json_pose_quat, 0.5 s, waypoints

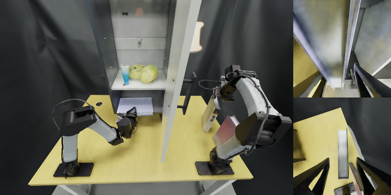R 305 -478 279, 45 -16 -88, -33 -94 1, 66. L 305 70 163, 98 -18 2, -2 3 100, 60. Camera -250 -5 723, 79 -1 -61, -1 -100 0
{"right": {"position": [0.305, -0.478, 0.279], "rotation": [0.044, 0.955, -0.161, 0.245], "gripper": 0.066}, "left": {"position": [0.305, 0.070, 0.163], "rotation": [0.554, 0.531, 0.455, 0.451], "gripper": 0.060}}

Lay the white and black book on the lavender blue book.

{"right": {"position": [0.320, -0.484, 0.249], "rotation": [0.042, 0.953, -0.159, 0.256]}, "left": {"position": [0.247, 0.073, 0.147], "rotation": [0.537, 0.541, 0.458, 0.459]}}
